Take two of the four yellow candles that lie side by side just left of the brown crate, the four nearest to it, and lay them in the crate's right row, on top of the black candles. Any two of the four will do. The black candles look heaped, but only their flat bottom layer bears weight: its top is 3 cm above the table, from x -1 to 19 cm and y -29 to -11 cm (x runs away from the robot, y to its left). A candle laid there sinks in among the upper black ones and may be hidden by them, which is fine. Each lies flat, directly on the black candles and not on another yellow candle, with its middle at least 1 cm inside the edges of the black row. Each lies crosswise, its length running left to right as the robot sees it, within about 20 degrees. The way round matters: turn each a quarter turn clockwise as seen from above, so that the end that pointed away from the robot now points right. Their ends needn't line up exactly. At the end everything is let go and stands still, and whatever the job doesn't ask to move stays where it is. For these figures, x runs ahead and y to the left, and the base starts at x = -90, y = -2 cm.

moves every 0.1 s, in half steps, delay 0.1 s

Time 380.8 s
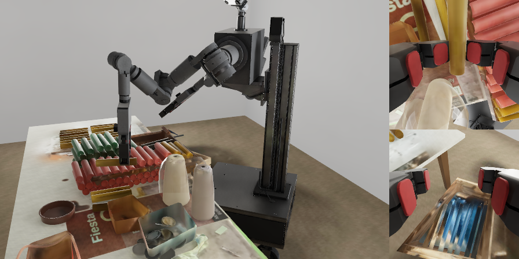C520 R448697879431567529539500592106e589641831 L417673625493600504502496600006e463607657 E544548

L434464678510550507497e499488522
L466466690510552502497e499486523
L502470688508552497497e499486523
L533476676505550493497e500486524
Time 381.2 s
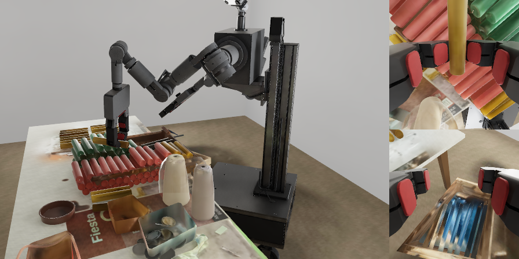C520 R448697879431567529539500592106e589641831 L408667659493599513534490594006e463604661 E544548

L555482650502546490497e500486524
L566488620498542488497e501486522
L566492589496534489497e502488520
L556494563497524492497e503494514
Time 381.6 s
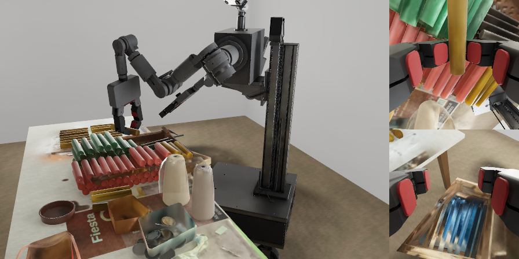C520 R448697879431567529539500592106e589641831 L419663688504599514561486578006e463601665 E544548

L535498535498514495497e501498507
L515500511e501500503
hold
hold
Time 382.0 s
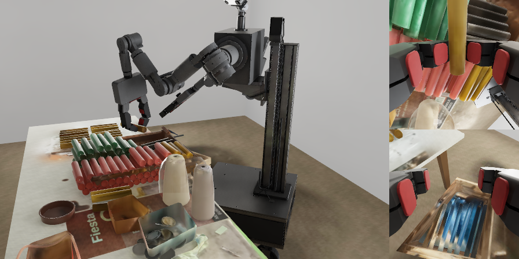C520 R448697880431567530539500592106e589641831 L426663696509599513567484572006e463601667 E544548

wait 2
L497504507501502503497e501504498
L492514529501510507497e501510494
L493528558502522510497e499518487
L510544583504532511497e502524481
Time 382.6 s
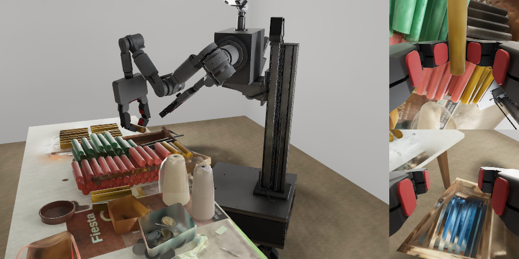C520 R448697880431567530539500592106e589641831 L424664699506599513571487569006e463602666 E544548

L540558600506540507497e504530480
L580572604505542498497e505530478
L612578594506540492497e507530479
L629574570505536489497e510530482
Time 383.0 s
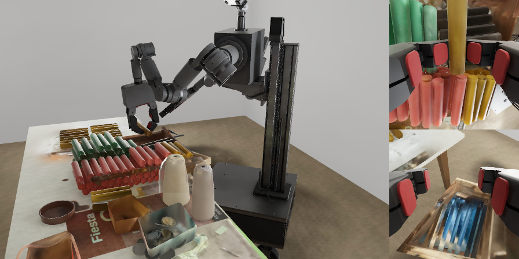C520 R448697880431567530539500592106e589641831 L438679722508598515589486543006e464608662 E544548

L619562547503528488497e508524486
L580540526500516489497e505512493
L534516508500506496497e501504498
L506502502
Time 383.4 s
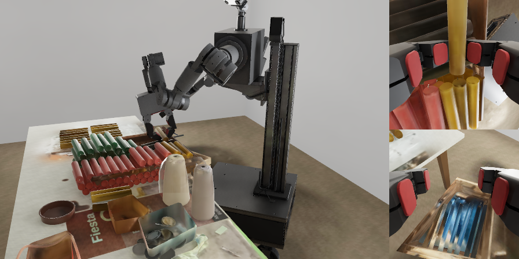C520 R448697880431567530539500592106e589641831 L455688728517597514593479530006e465612660 E544548

hold
hold
hold
L501512503
L503524503
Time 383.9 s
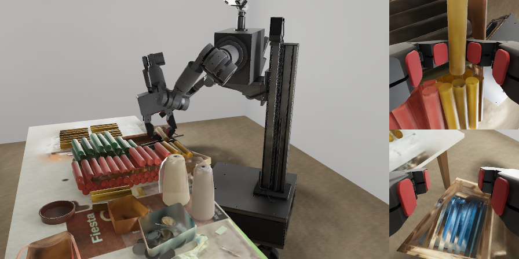C520 R448697880431567530539500592106e589641831 L455688729517597514593479530006e465612660 E544548

L503518503
L502518501e489496485
L500524500e486496481
L501518498
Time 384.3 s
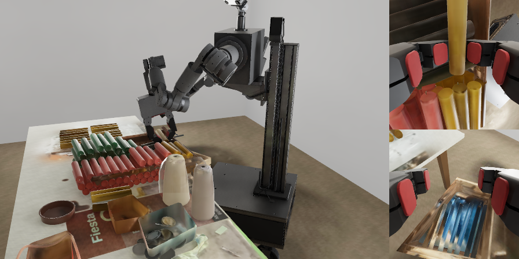C520 R448697880431567530539500592106e589641831 L456692729516598514593480530006e465613658 E544548

L500518500
L500526500
L500520500
L500520500e492498488
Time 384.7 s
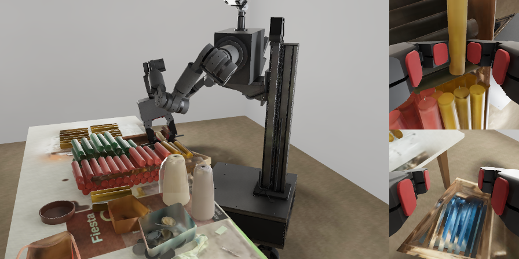C520 R448697880431567530539500592106e589641831 L456696729517597515593479530006e465614656 E544548

L500524500e491498485
L500518500
L500512500
L500512500
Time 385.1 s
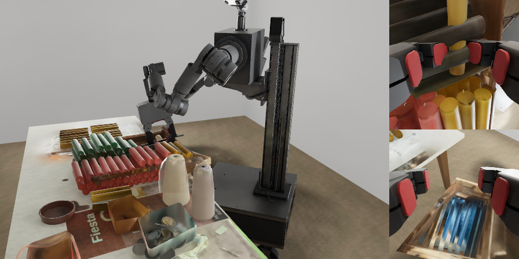C520 R448697880431567530539500592106e589641831 L455700729516598514593480530006e464614654 E544548

L500506500500500500514
L500498500500500500513
L500496500500500500524
L500498500500500500506e490492493
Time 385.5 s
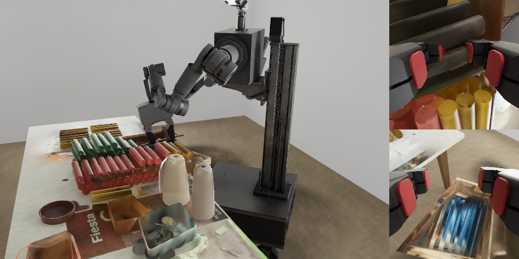C520 R448697880431567530539500592106e589641831 L456701730517597515593479530021e464614654 E544548

L500500500500500500506 B500500500
L500500500500500500510
L500510500
L500510500
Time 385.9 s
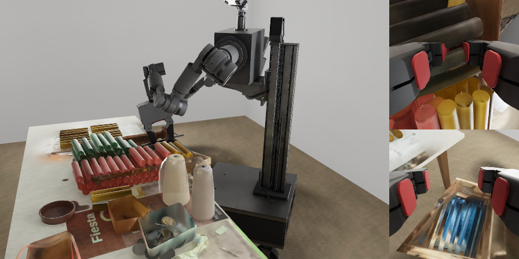C520 R448697880431567530539500592106e589641831 L456701730517597515593479530026e463613653 E544548

L500504500
hold
hold
hold
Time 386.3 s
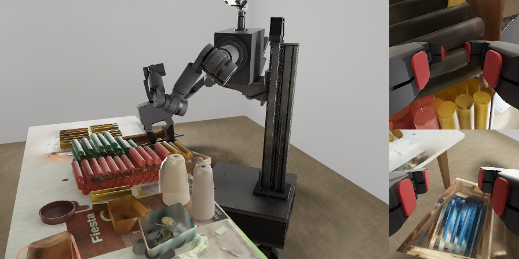C520 R448697880431567530539500592106e589641831 L456701730517597515593479530027e463613653 E544548

hold
L500500500500500500505
hold
hold
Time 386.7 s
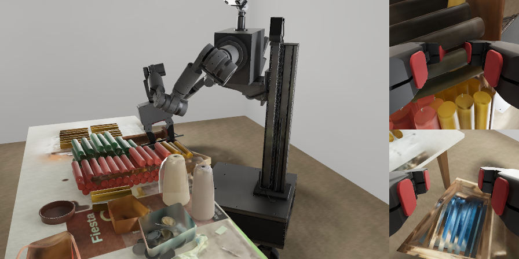C520 R448697880431567530539500592106e589641831 L456701730517597515593479530025e463613653 E544548

L500500500500500500507
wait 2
L497498501
L494494499
L494490498500500500514
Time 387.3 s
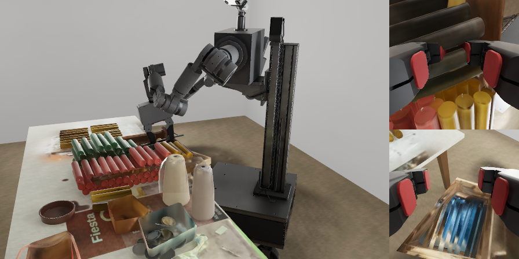C520 R448697880431567530539500592106e589641831 L456701730517597515593479530027e463613653 E544548

L497490497500500500513
L496488498500500500512
L496486498500500500520
L498482499
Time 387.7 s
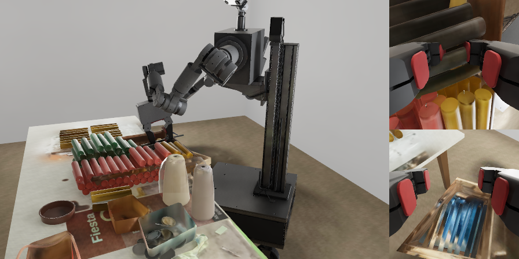C520 R448697880431567530539500592106e589641831 L454700729517598515593480530048e462612653 E544548

L500476500
L500474500500500500540
L500474500500500500540
L500474500500500500529
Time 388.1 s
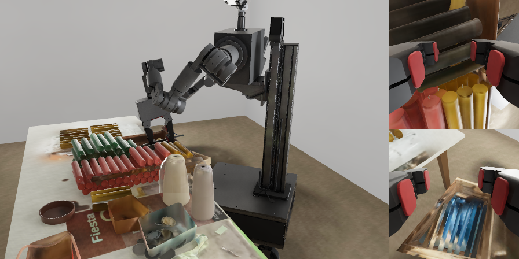C520 R448697880431567530539500592106e589641831 L454694728516598514593480531090e461610654 E544548

L500474500500500500516e486482498
L500476500500500500506e486480498
L500476500
L500474500
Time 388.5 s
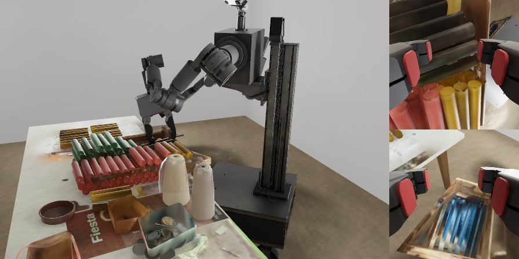C520 R448697880431567530539500592106e589641831 L454689729517597515593479531106e459607654 E544548

L500474500
L500474500
L500474500
L500474500
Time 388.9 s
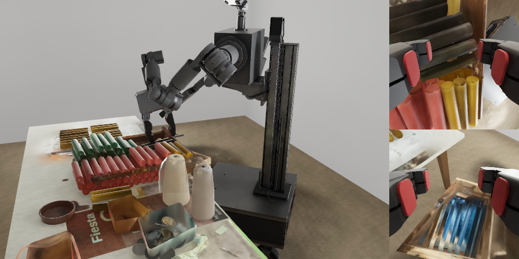C520 R448697880431567530539500592106e589641831 L454684729516598514593480531106e458605655 E544548

L500474500
L500474500
L500474500e487478499
L500476500e486478498
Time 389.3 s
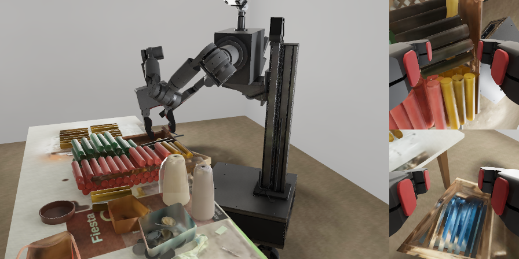C520 R448697880431567530539500592106e589641831 L454678729517597515593479531106e456602656 E544548

L500476500
L500486500
L500496500
hold
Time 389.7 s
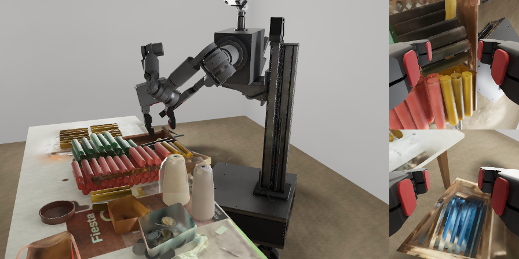C520 R448697880431567530539500592106e589641831 L454675729516598515593480531106e455599656 E544548

hold
L493494491501498498500e497502492
L472482464503492497500e493506466
L441466429508486497500e487512434
L415450394511480500500e485514407
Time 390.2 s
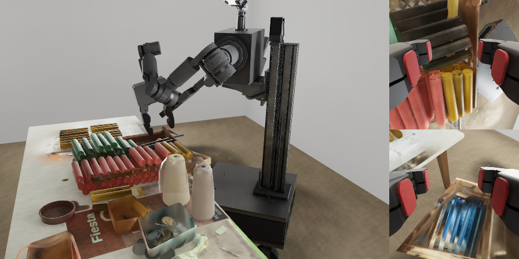C520 R448697880431567530539500592106e590641831 L450672725518597518591477533106e454600651 E544548

L401440366514476504500e488512391
L396436347513474510500e496508383
L400436336509474515500e502502388
L417440343506478518500e507496403
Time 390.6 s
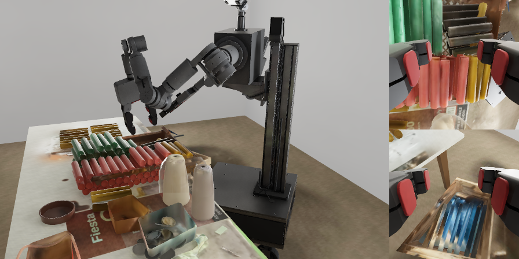C520 R448697880431567530539500592106e590641831 L429658696508595529585478547106e452601630 E544548

L442452371504482517500e510496426
L467470419502488512500e506496455
L487488468e501496483
L498498495
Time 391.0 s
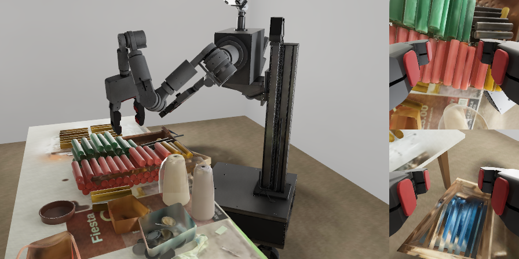C520 R447697879431566529539500592106e589641831 L418650672495595531581485557106e454601615 E544548

hold
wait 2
L479522467498480495500e508506482
L430574370496432485500e535526434
L392626229485382480500e566536387
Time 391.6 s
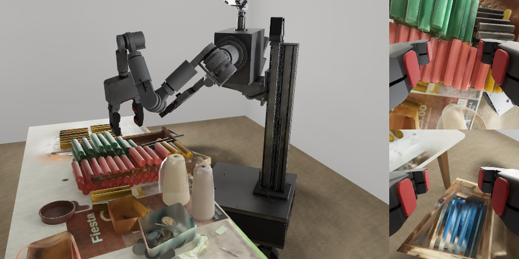C520 R448697880431566530539500592106e589641831 L415654668495595531573483566106e456602612 E544548

L434588298485420489500e546522422
L456578246478418495500e555512421
L469580158470398498500e570504404
L489546261477434499500e544498438
